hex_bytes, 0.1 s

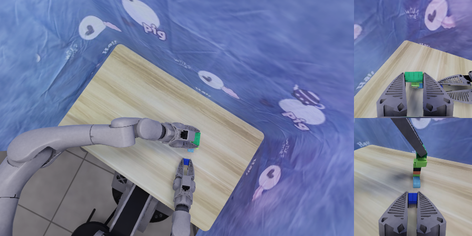R 50 970 -103, 11 70 70, 99 0 -16, 30. L 91 869 13, 62 78 -9, -13 -1 -99, 61. Camera 1012, 0 99 13, 100 0 0

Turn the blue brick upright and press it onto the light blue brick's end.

8BC8677E27EB80D817CE28008008008008008008A8
